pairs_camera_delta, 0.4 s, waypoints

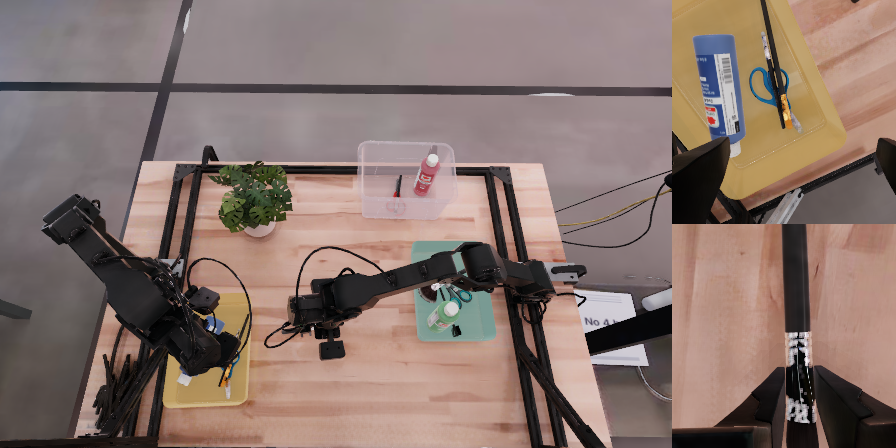R -38 244 981, -27 45 85, -15 -89 43, 14. L -254 235 802, 11 48 87, 90 33 -30, 79. Camera 1035, 0 -43 -90

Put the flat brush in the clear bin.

R: position x=+34 y=-90 z=-75 rotation rx=-1.1 ry=+8.1 rz=+10.5 grip=-14 | L: rotation rx=+0.1 ry=+0.0 rz=+0.1 grip=+1
